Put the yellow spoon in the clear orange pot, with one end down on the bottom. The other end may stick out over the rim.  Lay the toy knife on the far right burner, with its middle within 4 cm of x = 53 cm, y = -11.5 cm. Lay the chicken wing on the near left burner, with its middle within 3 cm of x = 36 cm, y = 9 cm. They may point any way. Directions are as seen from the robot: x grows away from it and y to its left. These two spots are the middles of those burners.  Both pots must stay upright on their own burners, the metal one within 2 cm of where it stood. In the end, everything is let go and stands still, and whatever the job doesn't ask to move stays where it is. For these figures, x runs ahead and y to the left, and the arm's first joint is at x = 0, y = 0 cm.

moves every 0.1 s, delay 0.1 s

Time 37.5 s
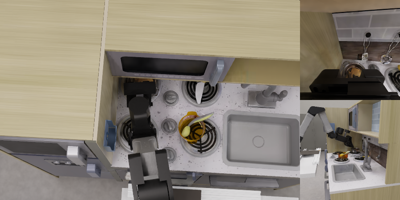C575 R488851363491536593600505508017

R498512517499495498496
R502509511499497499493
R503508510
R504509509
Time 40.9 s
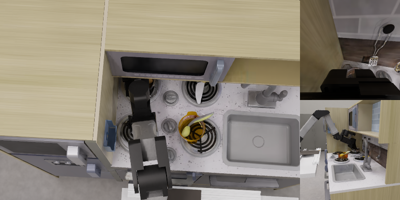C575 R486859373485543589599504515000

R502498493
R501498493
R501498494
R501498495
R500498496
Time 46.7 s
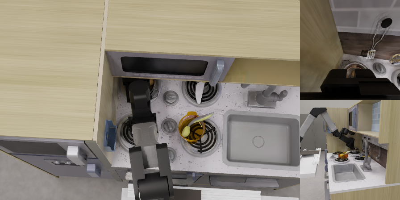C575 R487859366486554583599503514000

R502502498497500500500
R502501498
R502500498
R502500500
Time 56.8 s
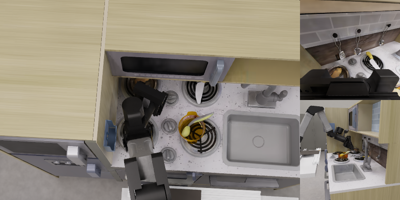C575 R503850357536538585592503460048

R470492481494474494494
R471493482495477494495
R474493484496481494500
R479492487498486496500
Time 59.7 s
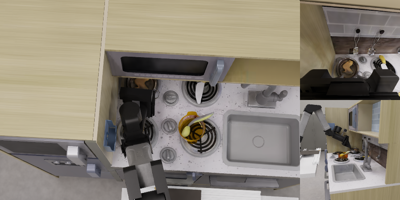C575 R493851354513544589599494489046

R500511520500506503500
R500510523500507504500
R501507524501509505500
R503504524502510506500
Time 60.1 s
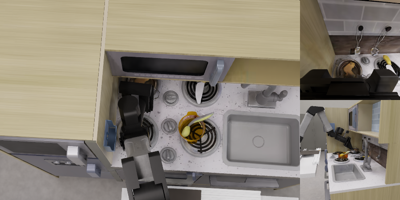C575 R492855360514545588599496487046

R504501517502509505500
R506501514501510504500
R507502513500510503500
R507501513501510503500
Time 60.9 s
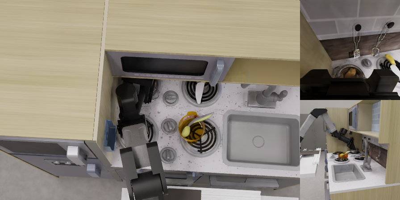C575 R493857367521546586597501476046

R503505510500508503500
R500502509501506503500
R498502508501504503500
R497502505501503502500
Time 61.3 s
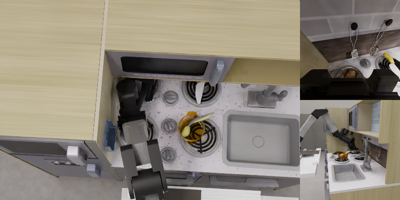C575 R495858369526547584595501470046

R497501505
R497501504
R497501504
R497501503
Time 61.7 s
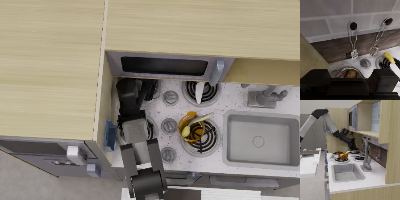C575 R495858370527547584595502468046

R497501501
R496501500
R497501500
R497500500500500500495
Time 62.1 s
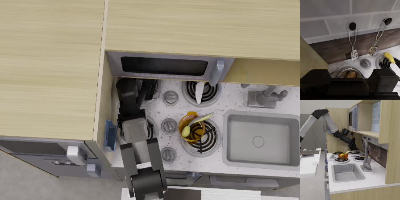C575 R495858370527547584594503467046

R497500500500499500495
R496500500500499500495
R496500500500499500495
R497500500500499500495
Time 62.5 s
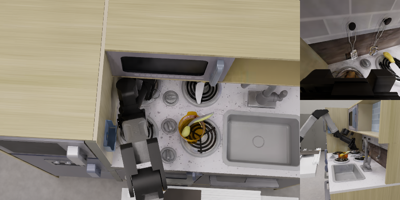C575 R495858370528547584594503467037

R497500500500499500495
R497500500500499500495
R497501500500499500495
R497500500500499500495
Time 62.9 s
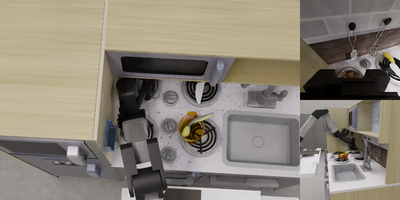C575 R495858370528547584594503467027

R497501500500499499495
R497501500500499500495
R497501500500499500495
R497501500500499500495
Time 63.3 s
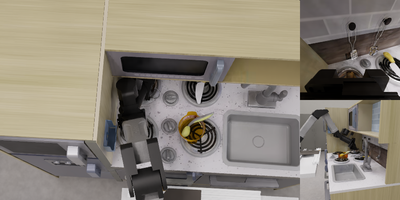C575 R495858370528547584594503467024

R498501500500499499495
R498501500500499499508
R498500500
R498501499
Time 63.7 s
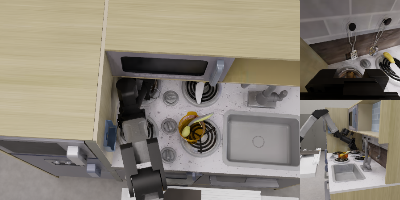C575 R495858370528547584594503467024

R498501499
R498501499
R498501499
R498502499
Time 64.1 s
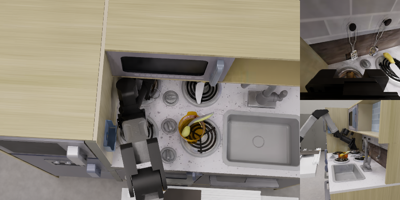C575 R495858371528547584594503467024

R498501499
R497483503504500501500
R497464507508500502500
R496470503506499502500
R495476498505498501500
R495475497506498501500
R495475496507498501500
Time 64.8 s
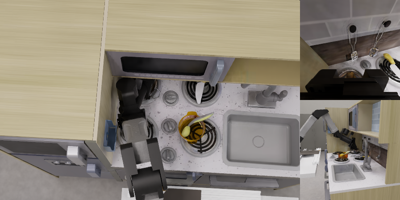C575 R495857372528545585594504467024

R495479492506497500500
R496483489505497500500
R500500500500500500500
R500500500500500500500
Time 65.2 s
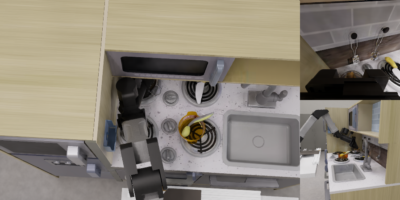C575 R495854374527539588595506469024

R501500499
R502497500
R503497500
R504497500
R504497499
R505497499
R506497499
R507496499
R508496498
R508496498
R510496498
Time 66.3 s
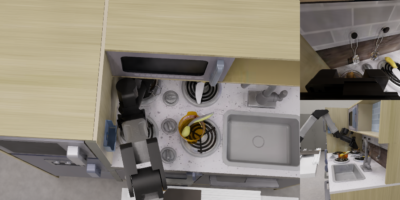C575 R495854374526539588595506469024

R511496497
R511496497
R511496497
R511496497
R511497497
R511497497
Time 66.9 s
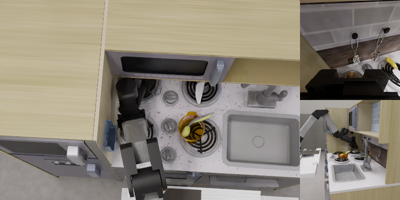C575 R494854374526539588595506470024

R511497497
R511497496
R511494499
R511490502
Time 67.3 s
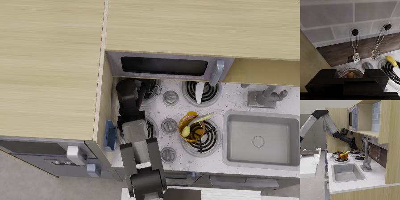C575 R494856372525541588595505471024

R510489503502502500500
R507489503
R506491502
R506495502
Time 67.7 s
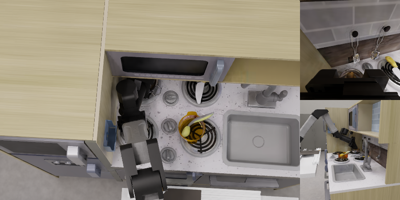C575 R494854373525540588595506471024

R505498501
R503500500
hold
hold
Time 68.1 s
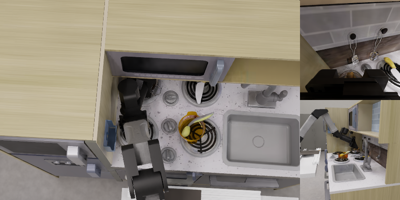C575 R495853373526539588595506470024

hold
R500503498499500500500
R501505496498499499500
R502507494498499498500
R502509493497499498500
R502509493497500498500
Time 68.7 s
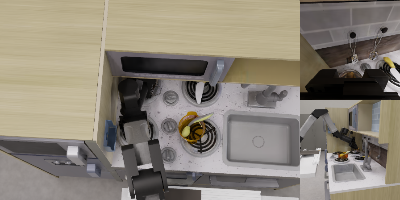C575 R496854372526541588595504470024

R502506495499499498500
R502505495499498497500
R501503497501498497500
R500498500502498497500
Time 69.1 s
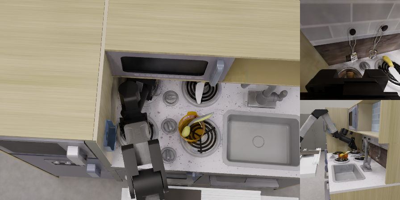C575 R496856371526541588596502471024

R500499500502498498500
hold
R500502499
R500503499
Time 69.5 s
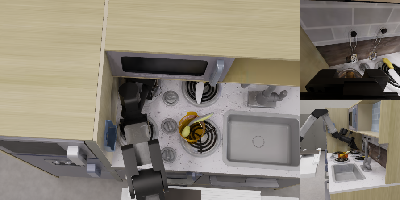C575 R496855371525539589596500473024

R500502499
R500502499
R500503499
hold
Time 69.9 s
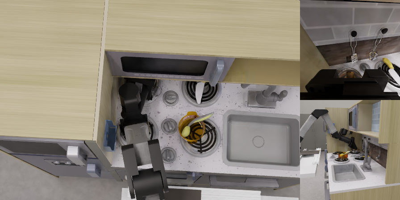C575 R496855371525539589596500473024

hold
hold
R500502499
R501502499
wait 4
R496501500500498500500
R493501499501495499500
R493502498502494498500
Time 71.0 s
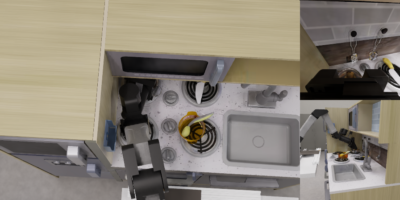C575 R496855371524538590597501474024

R495503497501494497500
R496502497501495496500
R496500497502495496500
R497498498503496496500
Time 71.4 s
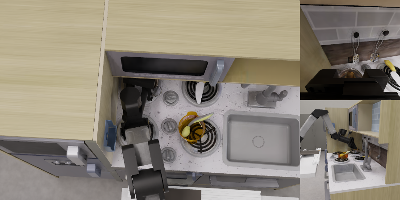C575 R495854370520534592598500479024

R497498498504496496500
R497497498504497497500
R497498497503497497500
R498499496503497497500
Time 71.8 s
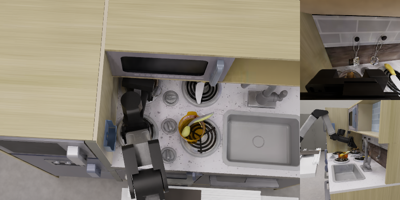C575 R495851370518527595598498482024

R497498496504497497500
R497495497505497497500
R498494498505497497500
R498491498506497497500
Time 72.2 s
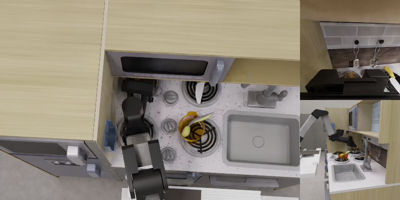C575 R495848370516519597599498484024

R498490498507498497500
R495491487502497498500
R493494477496496499500
R490494466493495499500
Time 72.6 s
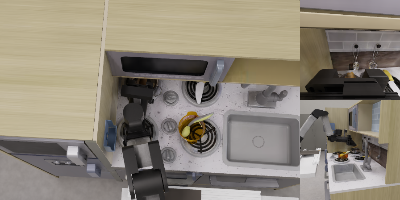C575 R495846367514514598599496486024

R487488464495493500500
R488488470497493501500
R485499469495489500500
R485508465492485500500
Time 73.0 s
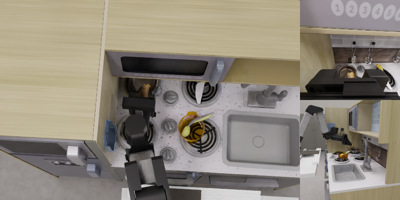C575 R496843357512520597599495489024

R486511468492485500500
R484512469493481500500
R484514469493478500500
R488520470492479499500
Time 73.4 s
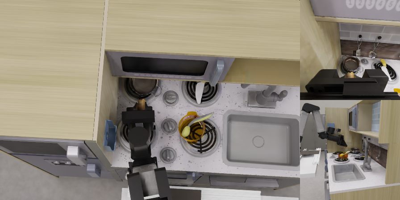C575 R492848344495530595600495506024

R488520475493482499500
R488517481495485500500
R490515484496488500500
R493513488496491500500
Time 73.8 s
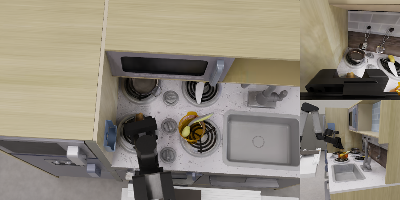C575 R490854335480537591597496523024

R494513489496492499500
R494511489497493499500
R495511489497494499500
R496510490498495499500
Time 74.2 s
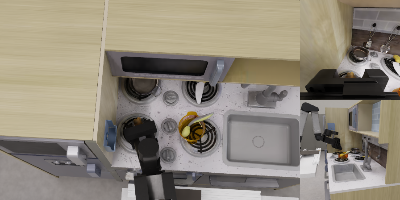C575 R489856332474539588595496530024

R497508493498496499500
R496509493498497499500
R496509492498497499500
R496508493498498499500
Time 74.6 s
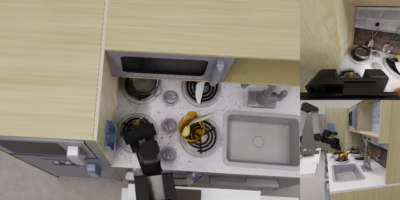C575 R488856330471539587594496534024

R496508495498498499500
R497507498
R497506498
R497507498
